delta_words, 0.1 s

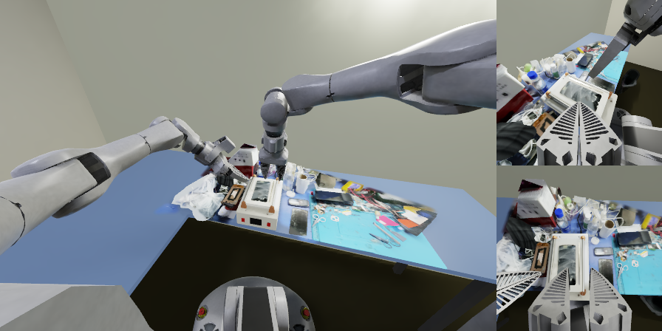R 103 423 632, 8 94 34, 97 0 -23, 49. L -14 452 652, 67 71 20, 28 0 -96, 0. Base. Camera 630, 0 50 86, 100 0 0

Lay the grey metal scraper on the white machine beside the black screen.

R up 1 open 1 L right 2 up 3 tipaway 0 B500500500
